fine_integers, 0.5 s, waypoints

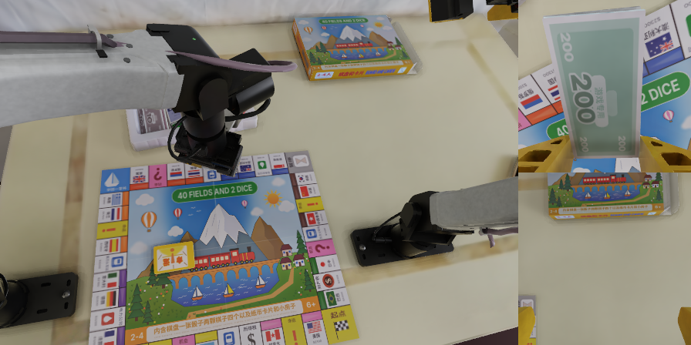R 277 -403 301, 46 -2 -89, -1 -100 2, 94. L 176 4 82, 4 -4 -100, -43 -90 2, 40. Camera -78 6 558, 43 -16 -89, -16 -98 10
27697,-40271,30094,30352,-168,7363,9400,17607,359,8183,30368,-6824,729,3997

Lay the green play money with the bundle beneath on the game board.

27698,-40272,30099,30343,-167,7386,9400,1354,683,8447,25902,-17390,371,3500
